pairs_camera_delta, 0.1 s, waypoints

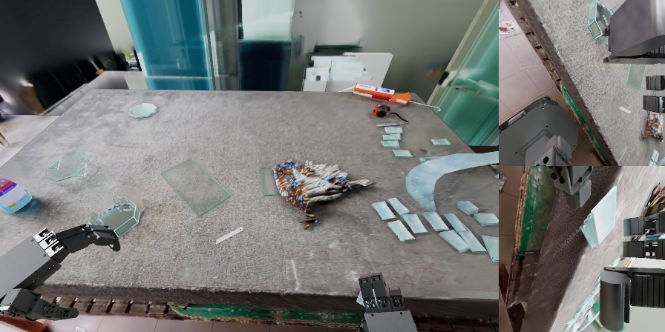R 334 370 638, 25 16 96, -29 95 -9, 59, tips -59 -57 142, -74 -125 141, -50 -143 139, -6 -90 64. L -368 250 528, 36 72 59, 15 -67 72, 123, tips -61 49 146, -92 187 127, -70 213 122, -11 105 32. Base. Camera 738, -1 -72 -69

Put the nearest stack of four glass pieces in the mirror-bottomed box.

R: position x=+0 y=+2 z=+2 rotation rx=+0.3 ry=+0.3 rz=-0.3 grip=+2 thumb thumb_x=+0 thumb_y=+0 thumb_z=+0 index index_x=+0 index_y=+1 index_z=+0 middle middle_x=+0 middle_y=+1 middle_z=+0 ring ring_x=+0 ring_y=+0 ring_z=+0 | L: position x=+0 y=+0 z=+0 rotation rx=+0.0 ry=+0.2 rz=-0.1 grip=+1 thumb thumb_x=+0 thumb_y=+1 thumb_z=+0 index index_x=+0 index_y=+1 index_z=+0 middle middle_x=-1 middle_y=+1 middle_z=+0 ring ring_x=+0 ring_y=+0 ring_z=+0 | base forward=+0 left=+0 turn_left=+0.0
